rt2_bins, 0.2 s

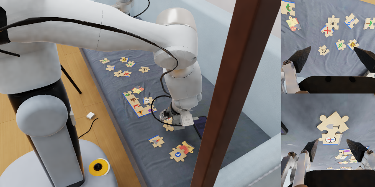R 499 -35 27, 9 47 -88, -98 19 0, 67. L 464 435 181, 0 0 -100, -19 98 0, 97. Camera 81 -682 823, 30 70 -64, 92 -40 -1

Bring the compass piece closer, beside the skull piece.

0 127 130 128 128 128 129 82 128 128 128 128 128 128 0
